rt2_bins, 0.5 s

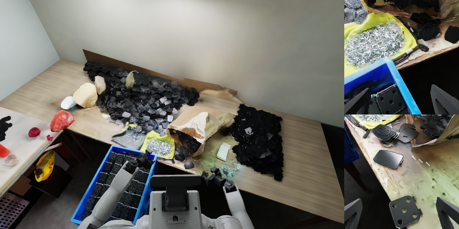R 441 -293 103, 68 52 -52, 61 -79 0, 89. L 515 147 208, 57 -49 -66, -66 -75 -1, 72. Camera -64 31 1389, 65 -4 -76, -2 -100 3

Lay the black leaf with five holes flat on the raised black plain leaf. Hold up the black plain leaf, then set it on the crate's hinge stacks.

0 130 119 117 125 136 160 6 132 81 110 128 124 83 52
